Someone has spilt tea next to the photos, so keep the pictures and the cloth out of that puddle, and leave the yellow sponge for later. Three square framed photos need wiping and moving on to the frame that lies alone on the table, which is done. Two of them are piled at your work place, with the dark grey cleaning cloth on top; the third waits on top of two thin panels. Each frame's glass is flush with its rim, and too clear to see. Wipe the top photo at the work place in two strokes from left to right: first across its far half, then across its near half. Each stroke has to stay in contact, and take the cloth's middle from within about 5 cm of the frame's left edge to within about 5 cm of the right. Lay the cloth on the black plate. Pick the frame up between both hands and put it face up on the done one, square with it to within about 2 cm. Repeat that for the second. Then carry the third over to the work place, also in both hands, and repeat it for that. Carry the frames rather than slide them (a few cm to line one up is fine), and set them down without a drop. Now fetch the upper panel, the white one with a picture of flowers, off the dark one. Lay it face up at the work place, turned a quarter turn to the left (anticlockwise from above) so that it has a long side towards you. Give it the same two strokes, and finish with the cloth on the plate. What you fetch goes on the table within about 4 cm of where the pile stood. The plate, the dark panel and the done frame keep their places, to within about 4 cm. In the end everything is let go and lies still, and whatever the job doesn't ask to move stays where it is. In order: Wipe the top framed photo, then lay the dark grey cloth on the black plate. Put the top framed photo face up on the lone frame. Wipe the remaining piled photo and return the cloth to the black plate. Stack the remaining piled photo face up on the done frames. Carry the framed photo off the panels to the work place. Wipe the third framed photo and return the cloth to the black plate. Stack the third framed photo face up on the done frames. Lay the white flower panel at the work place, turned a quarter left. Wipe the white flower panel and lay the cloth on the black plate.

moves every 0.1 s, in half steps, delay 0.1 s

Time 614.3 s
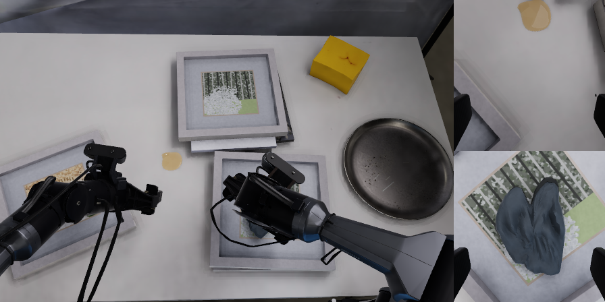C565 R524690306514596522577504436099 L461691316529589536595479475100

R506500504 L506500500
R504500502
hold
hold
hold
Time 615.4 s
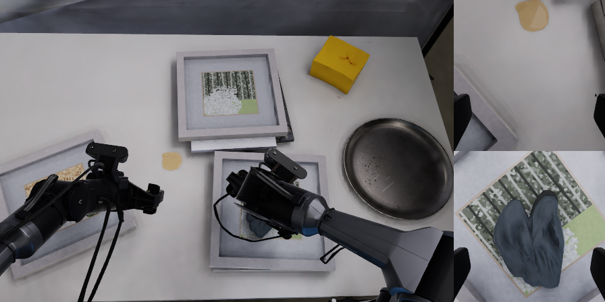C565 R527692309516596521577501436099 L462691316529589535595479475100

R502554506494498506500
R498550500496500506500
R496532498498500504462
R500518498498502504462
R500508498498502504477
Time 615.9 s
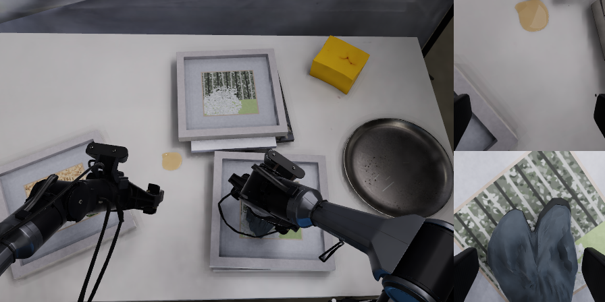C565 R527701311514597519578501437079 L462691316529589535595479475100

R500506498498502504489
R500506498498502502489
R500506498498502502489
R502506498
R502506498
R502480498
R502456498
R492448504500494500490
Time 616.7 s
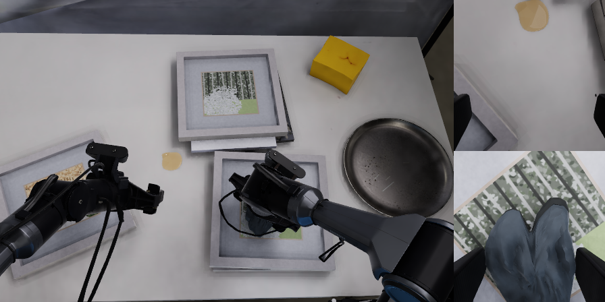C565 R527700311513598517577501437073 L462691316529589535595479475100

R483444511502486500490
R467458526504472502490
R452470538504460502490
R444484545504452500490
R442494547502448498490
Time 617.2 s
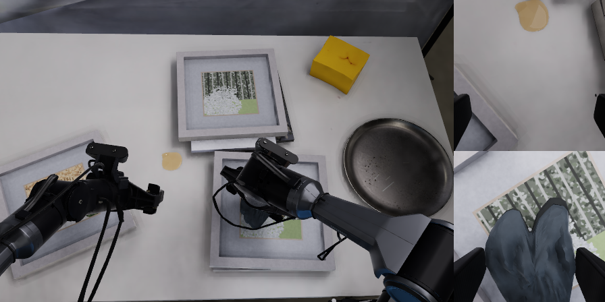C565 R522694315510598519586501449073 L462691316529589535595479475100

R442498547502450500490
R444498543502454500490
R454494536504464502490
R460492530504470502490
R465490528504474502490
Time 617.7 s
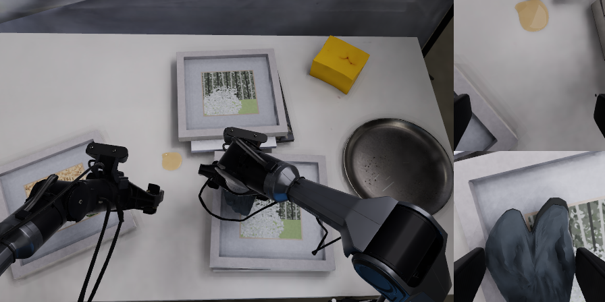C565 R513696322506598520597499477073 L462691316529589535595479475100

R467490526504476502490
R471490523504480504490
R475488521504484504490
R477488517504486504490
R477488519506486502490
